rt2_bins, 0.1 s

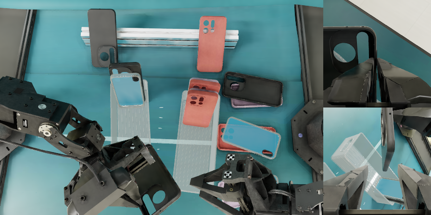R -154 -93 280, 0 86 -52, 50 45 74, 34. L -177 26 255, -54 -49 -68, -61 79 -9, 2. Camera -158 -31 790, 28 3 -96, 4 -100 -2

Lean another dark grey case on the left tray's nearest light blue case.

0 127 132 128 127 125 129 129 128 128 128 129 128 128 255
